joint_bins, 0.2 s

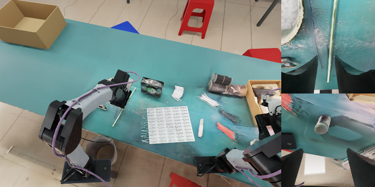R joints -58 76 64 -71 -2 -63, 96 -512 133, 9 -8 -99, 8 -99 8, 86. L joints -28 101 67 -38 -2 -2, 312 156 43, 29 -10 -95, -41 -91 -3, 32. Camera -48 47 815, 49 0 -87, -3 -100 -2

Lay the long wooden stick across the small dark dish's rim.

128 128 128 128 128 128 255 128 128 129 127 129 127 94
